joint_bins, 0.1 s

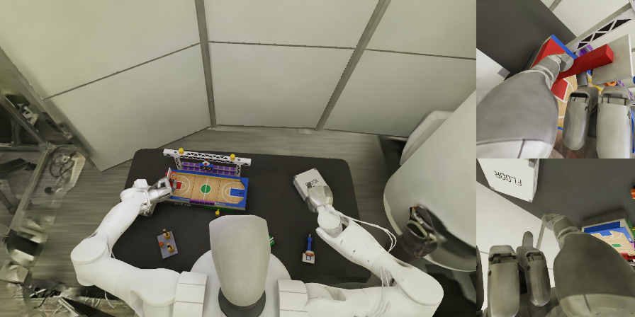R joints 132 -79 -56 124 -108 -2 -33, 465 -282 215, 50 -5 -86, -86 9 -51, 25, tips -49 -73 197, -45 -105 196, -28 -73 99, -8 -77 94, 10 -84 84. L joints 62 -69 6 75 129 -37 -33, 539 364 127, 98 -7 -19, -8 -100 -1, 12, tips -46 82 191, -45 102 189, -28 77 99, -7 79 94, 11 85 83. Camera -85 15 1320, 54 2 -84, 7 -100 2

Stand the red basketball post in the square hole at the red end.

128 128 128 128 128 128 128 73 128 128 128 128 128 128 128 128 128 128 128 128 128 128 128 127 129 128 126 127 129 127 0 128 128 128 128 128 128 128 128 128 128 128 128 128 128 128
